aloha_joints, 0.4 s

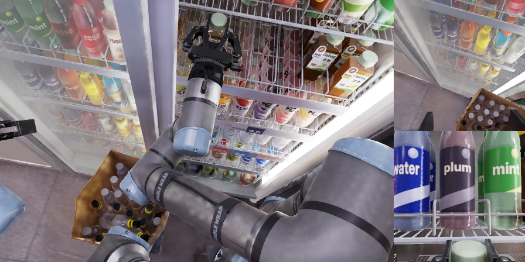R joints -46 -94 -124 58 26 -18, 558 -205 207, 92 -38 15, -38 -93 -1, 40. L joints -44 -54 -110 -85 69 41, 379 278 139, 49 -1 -87, 1 -100 1, 88. Camera 85 -12 695, 38 -16 -91, -19 -98 9
[-0.767, -0.939, -1.928, -1.483, 1.208, 0.717, 1.00, -0.811, -1.637, -2.168, 1.010, 0.451, -0.314, 0.46]

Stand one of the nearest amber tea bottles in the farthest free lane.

[-0.767, -0.939, -1.928, -1.483, 1.208, 0.717, 1.00, -0.825, -1.642, -2.189, 0.945, 0.455, -0.236, 0.01]
